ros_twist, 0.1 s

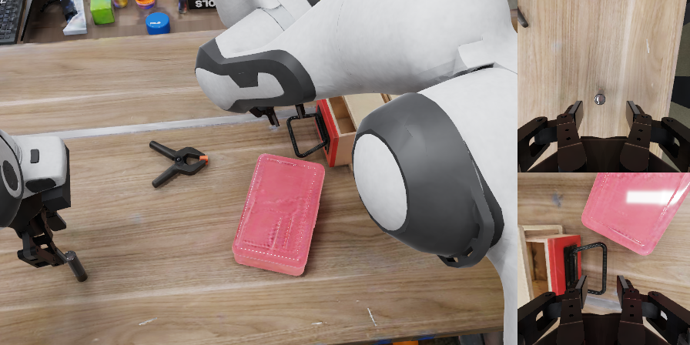R 662 -123 125, 3 -25 -97, -9 96 -25, 35. L 447 248 142, 0 -15 -99, -100 -9 1, 50. Camera 12 3 883, 57 -7 -82, -12 -99 0

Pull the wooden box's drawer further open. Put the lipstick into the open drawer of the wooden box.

right_twist: {linear: {x: 0.000, y: 0.000, z: 0.000}, angular: {x: -0.05, y: -0.03, z: 0.03}}
right_gripper: {position: 0.035}
left_twist: {linear: {x: 0.000, y: 0.000, z: 0.000}, angular: {x: 0.00, y: 0.00, z: 0.00}}
left_gripper: {position: 0.050}
